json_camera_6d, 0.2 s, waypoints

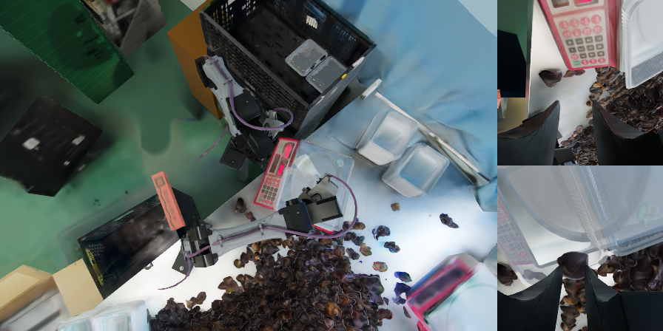R 175 144 852, 30 -11 95, 75 65 -16, 22. L 41 -5 888, 34 45 83, 75 41 -53, 32. Camera 1058, 0 -23 -97
{"right": {"position": [0.175, 0.144, 0.852], "rotation": [0.595, -0.756, -0.274, 0.747, 0.646, -0.159], "gripper": 0.022}, "left": {"position": [0.041, -0.005, 0.888], "rotation": [0.572, -0.797, 0.194, 0.746, 0.407, -0.527], "gripper": 0.032}}

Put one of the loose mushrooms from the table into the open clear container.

{"right": {"position": [0.184, 0.112, 0.870], "rotation": [0.536, -0.810, -0.235, 0.806, 0.574, -0.140], "gripper": 0.021}, "left": {"position": [0.041, -0.005, 0.888], "rotation": [0.571, -0.797, 0.196, 0.747, 0.405, -0.527], "gripper": 0.032}}
